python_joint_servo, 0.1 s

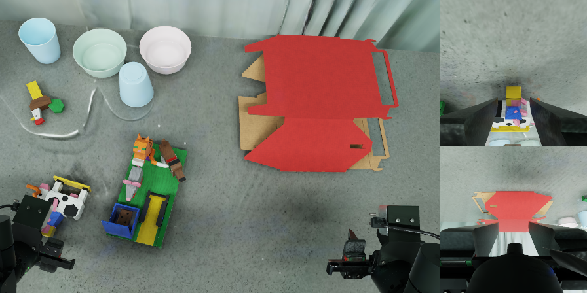R joints -11 56 33 -20 -7 -7, 295 -287 213, 71 -1 -71, 1 100 -1, 45. L joints 7 103 30 16 8 23, 331 274 41, 51 -6 -86, 29 95 10, 41. Camera 168 6 853, 40 -9 -91, -2 -100 8
right.servo_j([-0.184, 0.979, 0.575, -0.349, -0.126, -0.116])
right.gripper.move(0.045)
left.servo_j([0.122, 1.803, 0.525, 0.275, 0.136, 0.396])
left.gripper.move(0.041)

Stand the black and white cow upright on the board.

right.gripper.move(0.046)
left.servo_j([0.115, 1.857, 0.539, 0.318, 0.131, 0.389])
left.gripper.move(0.042)
